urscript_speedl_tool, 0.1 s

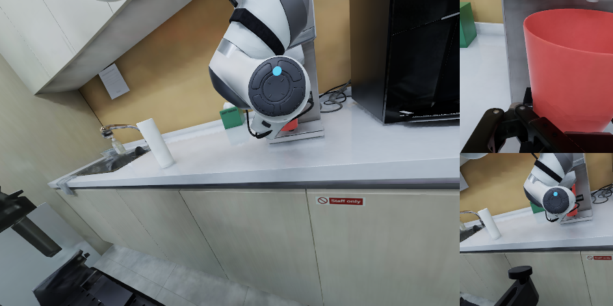R 154 107 517, 30 26 92, 95 0 -31, 75. Camera 222, -12 37 92, 95 31 0

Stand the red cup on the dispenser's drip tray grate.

speedl(in_tool([-0.024, 0.016, 0.011, 0.00, 0.00, 0.00]), a=5)
rq_move(68)
